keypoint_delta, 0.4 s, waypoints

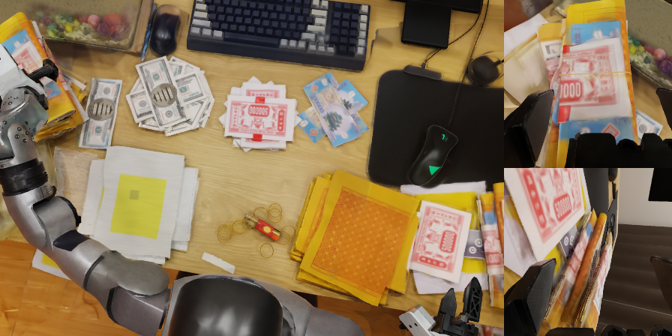R 375 855 -41, 39 31 87, 14 -95 27, 73. L -400 776 330, -34 66 67, 87 -6 49, 81. Camera 944, 0 98 20, 100 0 0

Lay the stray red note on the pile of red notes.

R497500494499508494502501501 L500500500504500502496501498
